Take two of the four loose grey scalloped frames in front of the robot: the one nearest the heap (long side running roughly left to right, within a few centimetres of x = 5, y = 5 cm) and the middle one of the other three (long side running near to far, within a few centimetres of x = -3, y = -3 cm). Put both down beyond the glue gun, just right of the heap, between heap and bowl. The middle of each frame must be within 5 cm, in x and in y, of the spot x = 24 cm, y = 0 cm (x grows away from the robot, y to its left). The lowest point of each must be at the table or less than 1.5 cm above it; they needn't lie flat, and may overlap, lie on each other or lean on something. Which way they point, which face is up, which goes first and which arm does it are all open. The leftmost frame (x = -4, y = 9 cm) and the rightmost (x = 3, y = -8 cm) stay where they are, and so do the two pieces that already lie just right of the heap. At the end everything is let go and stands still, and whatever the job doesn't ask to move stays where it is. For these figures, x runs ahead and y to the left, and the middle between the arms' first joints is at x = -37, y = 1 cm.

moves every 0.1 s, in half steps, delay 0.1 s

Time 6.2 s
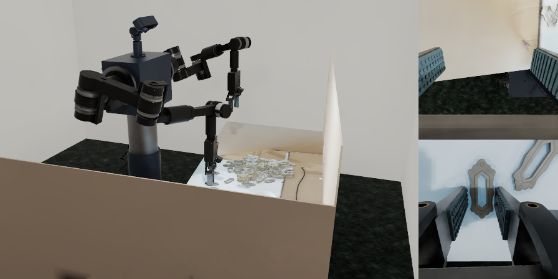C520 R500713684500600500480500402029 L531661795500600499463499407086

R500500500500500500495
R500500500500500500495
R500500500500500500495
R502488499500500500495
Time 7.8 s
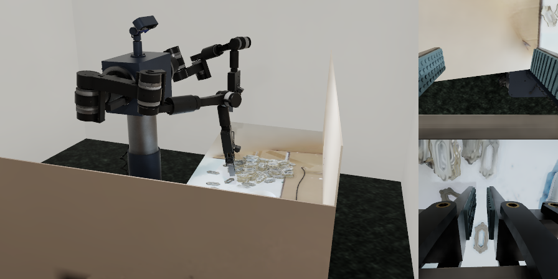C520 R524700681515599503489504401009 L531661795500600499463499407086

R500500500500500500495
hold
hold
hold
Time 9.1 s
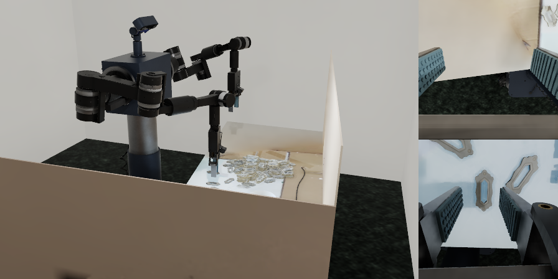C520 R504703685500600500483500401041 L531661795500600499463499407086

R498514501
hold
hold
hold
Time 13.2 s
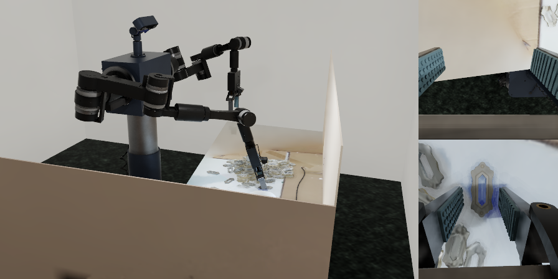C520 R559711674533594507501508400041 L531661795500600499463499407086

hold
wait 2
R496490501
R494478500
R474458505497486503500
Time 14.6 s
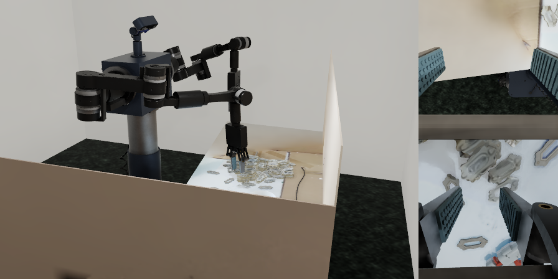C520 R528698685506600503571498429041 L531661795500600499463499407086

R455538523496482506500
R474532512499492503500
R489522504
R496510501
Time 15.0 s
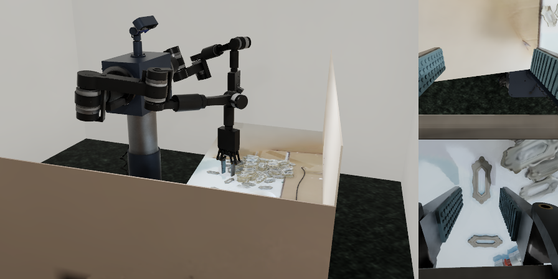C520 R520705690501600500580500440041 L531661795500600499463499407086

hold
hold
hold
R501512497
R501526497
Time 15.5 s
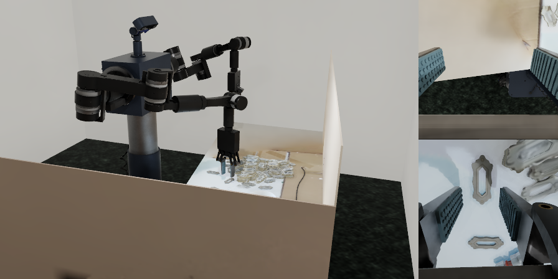C520 R519706690501600500580500439041 L531661795500600499463499407086

R500532500498502501500
R498536501
R498526501500500500495
R498516501501500502495
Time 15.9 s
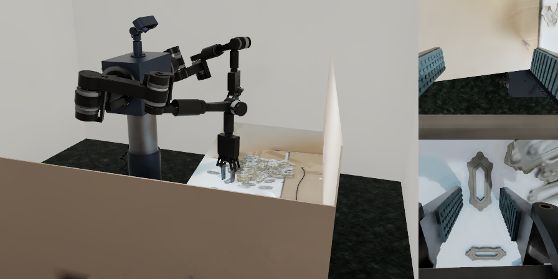C520 R520712689501600499579499439041 L531661795500600499463499407086

R500506500500500500495
R500500500500500500495
R500502500500500500495
R501502502500500500495
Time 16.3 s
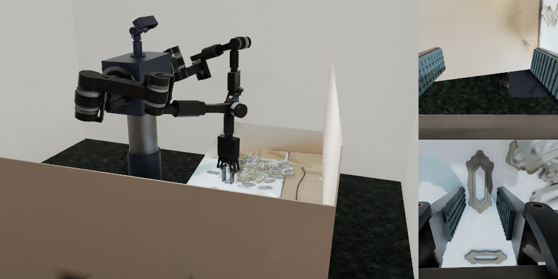C520 R519713689500600499579500439032 L531661795500600499463499407086

R500500500500502500495
R500498500500500500495
R500500500500500500495
R500500500500500500495
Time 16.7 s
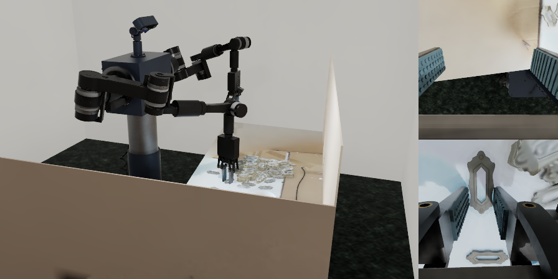C520 R519713690500600500579500439027 L531661795500600499463499407086

R500500500500500500495
R500488500500500500495
R500476500500500500508
R502448499
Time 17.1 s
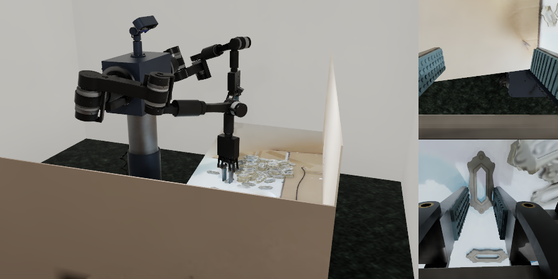C520 R519711689500600499579500439026 L531661795500600499463499407086

R501422497
R530418478505522492500
R560424461510544486500
R583464442513558483500
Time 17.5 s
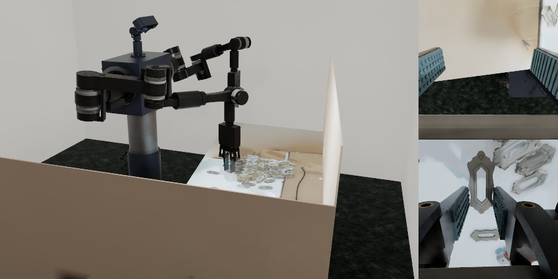C520 R523697687503600502571499429026 L531661795500600499463499407086

R596500435516568479500
R597522433516568479500
R593534434514568480500
R582550440511556483500
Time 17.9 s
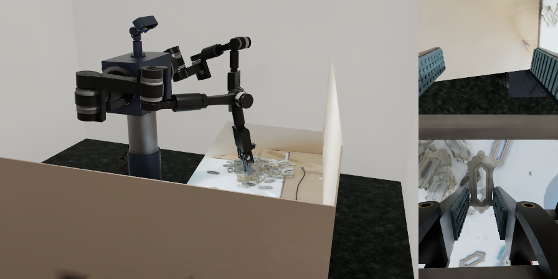C520 R544697674522597507526501403026 L531661795500600499463499407086

R573562448510542486500
R546554468506522493500
R522544485
R511528496
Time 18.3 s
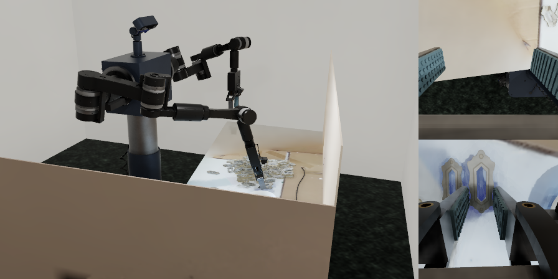C520 R557708664531595506501506400027 L531661795500600499463499407086

R504516499
R503506501500500500516
R500502500500500500516
R498500501500500500512
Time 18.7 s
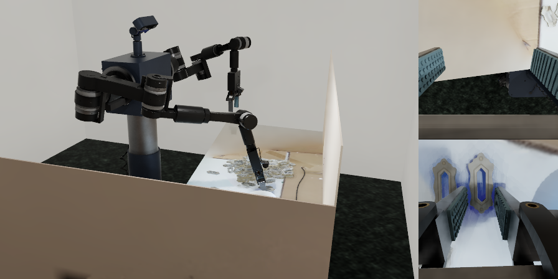C520 R558711663531595506501506400039 L531661795500600499463499407086

hold
hold
hold
R498488501
R496476499
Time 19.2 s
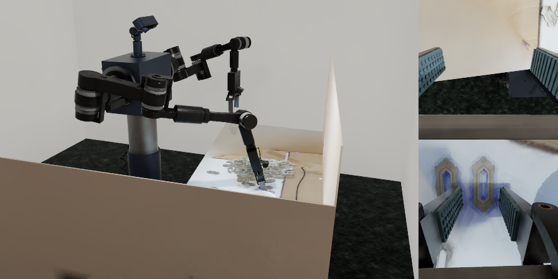C520 R558711664531595506501506400041 L531661795500600499463499407086

R485446495
R473422491
R451416475
R431416462
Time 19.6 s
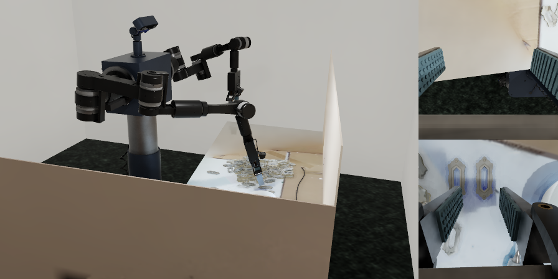C520 R551696662531595506501506400041 L531661795500600499463499407086

R428438450
R432462448
R452480462
R473490474
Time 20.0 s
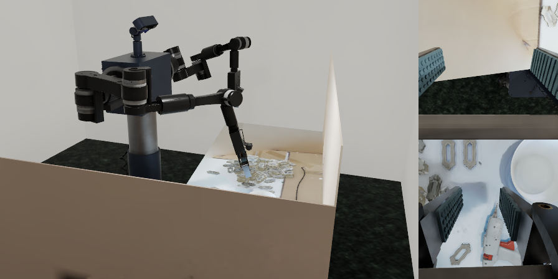C520 R538687654531595506501506400041 L531661795500600499463499407086

R487496488
R496498495
hold
hold
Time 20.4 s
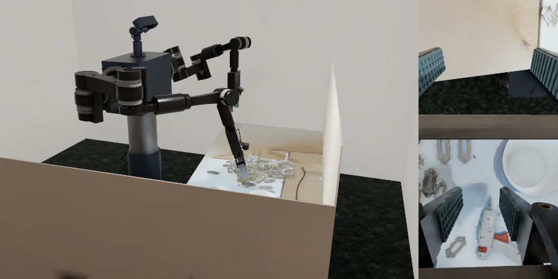C520 R535686652531595506501506400041 L531661795500600499463499407086

hold
hold
hold
hold
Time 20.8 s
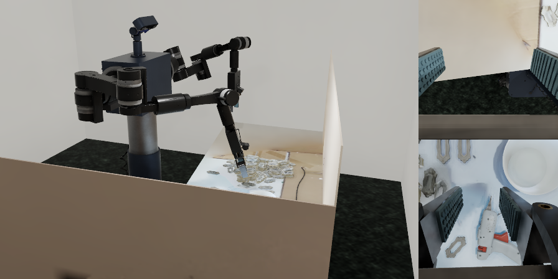C520 R535686652531595506501506400041 L531661795500600499463499407086

hold
hold
hold
hold
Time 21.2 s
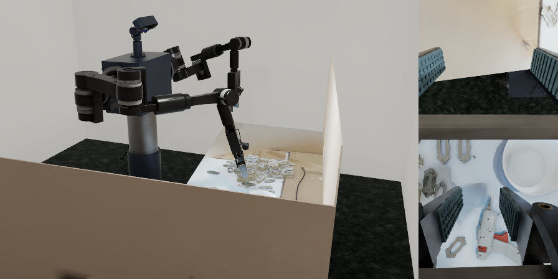C520 R535686652531595506501506400041 L531661795500600499463499407086

hold
hold
hold
hold
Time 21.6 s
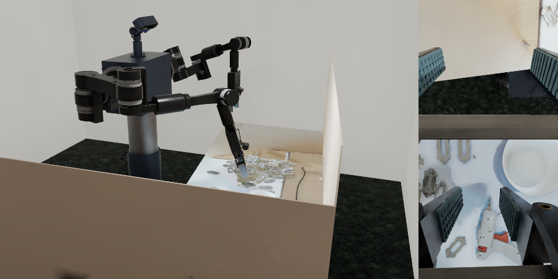C520 R535686652531595506501506400041 L531661795500600499463499407086

done
